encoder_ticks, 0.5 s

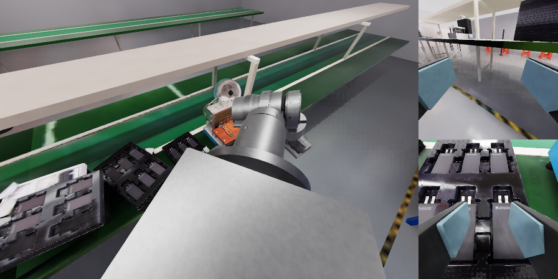R joints 68 -55 44 100 -45 -60 -77, 253 -505 52, 64 -29 -71, -41 -91 -1, 47. L joints -80 -93 129 -14 -38 -88 11, 330 399 -23, 100 0 -2, 0 -100 1, 82. Torso joints 28. Base. Head -67 50. Camera 38 -57 784, 24 -60 -76, -92 -39 1
2827,1417,2546,3189,1530,1363,1175,47,1141,994,3512,1891,1619,1046,2168,82,28,0,0,2048,1287,2619

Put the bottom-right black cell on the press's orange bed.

2811,1432,2556,3183,1524,1381,1196,45,1141,994,3512,1891,1619,1046,2168,82,28,0,0,2048,1287,2619
